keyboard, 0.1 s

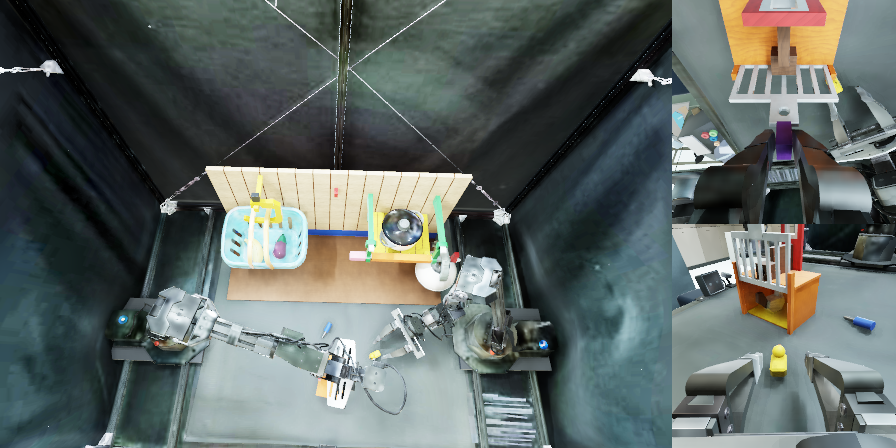R 161 1190 169, -87 25 -43, -44 0 90, 41. L 69 1057 80, 41 91 -7, 19 -1 98, 12. Camera 1228, 2 90 44, 100 -2 0

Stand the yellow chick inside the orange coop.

R> f2 s1 L> x12
